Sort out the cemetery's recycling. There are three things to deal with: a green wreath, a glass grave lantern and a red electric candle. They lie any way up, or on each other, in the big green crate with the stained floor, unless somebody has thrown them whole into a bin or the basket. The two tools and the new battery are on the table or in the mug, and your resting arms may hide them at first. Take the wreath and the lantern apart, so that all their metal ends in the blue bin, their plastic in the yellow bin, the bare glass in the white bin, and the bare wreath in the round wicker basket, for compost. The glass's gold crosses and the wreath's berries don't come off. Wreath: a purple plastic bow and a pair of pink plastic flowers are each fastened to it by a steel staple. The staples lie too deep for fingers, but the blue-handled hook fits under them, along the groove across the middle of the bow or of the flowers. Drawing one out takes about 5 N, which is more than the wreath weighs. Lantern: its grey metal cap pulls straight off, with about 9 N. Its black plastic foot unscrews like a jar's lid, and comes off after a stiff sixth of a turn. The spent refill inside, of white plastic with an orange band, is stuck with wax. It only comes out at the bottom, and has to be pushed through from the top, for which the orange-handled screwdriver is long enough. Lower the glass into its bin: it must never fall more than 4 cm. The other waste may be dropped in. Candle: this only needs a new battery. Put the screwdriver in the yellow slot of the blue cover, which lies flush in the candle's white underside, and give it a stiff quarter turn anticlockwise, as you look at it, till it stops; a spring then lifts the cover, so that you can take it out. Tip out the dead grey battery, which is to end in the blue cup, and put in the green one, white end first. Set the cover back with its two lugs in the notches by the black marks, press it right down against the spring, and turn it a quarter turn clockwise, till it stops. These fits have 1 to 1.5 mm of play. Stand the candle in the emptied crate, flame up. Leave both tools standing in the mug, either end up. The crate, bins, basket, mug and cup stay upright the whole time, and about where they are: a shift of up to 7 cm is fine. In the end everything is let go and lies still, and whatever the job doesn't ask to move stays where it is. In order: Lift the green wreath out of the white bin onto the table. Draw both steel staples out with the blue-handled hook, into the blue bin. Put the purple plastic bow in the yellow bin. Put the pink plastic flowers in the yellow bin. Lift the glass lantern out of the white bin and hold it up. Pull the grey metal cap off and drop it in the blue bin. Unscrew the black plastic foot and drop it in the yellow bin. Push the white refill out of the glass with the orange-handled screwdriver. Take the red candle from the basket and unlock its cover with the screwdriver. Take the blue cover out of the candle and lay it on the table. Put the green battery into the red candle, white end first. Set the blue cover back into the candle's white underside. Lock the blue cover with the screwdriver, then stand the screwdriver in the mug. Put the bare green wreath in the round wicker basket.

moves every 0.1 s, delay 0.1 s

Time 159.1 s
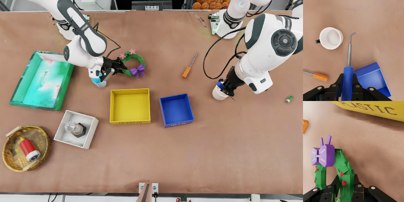C571 R457748384563576516433563460030e378603428 L577690329493600506474504404020e612596438

R495512501497501501490 L466489521505498510490
R494510501497501501490 L470490518504498509490
R494509501496501501490 L473492517504498509490
R493509501496501501490 L474492516504498508490
R493509501497501501490 L476493515504498508490
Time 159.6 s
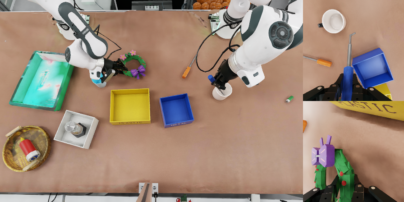C571 R458750383563576516434564460030e379604425 L567686335485599508473504404020e614595441

R493509502497501502490 L479493513504498507490
R493509501497501502490 L481494511504498506490
R493508501497501502490 L482495511504498506490
R493508502497501502490 L483495510504498506490
R493508502497500502490 L483495510504498506490
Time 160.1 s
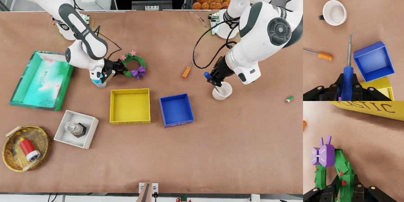C571 R458751383563576516434564460030e379605424 L562684337481598509473504404020e615595442

R493508502497500502490 L484495510504498506490
R493507502497500502490 L486496509504498505490
R493507502497500502490 L488496508503498504490
R492507502497500502490 L490497507503498504490
R492507503497500502490 L491497506503498504490
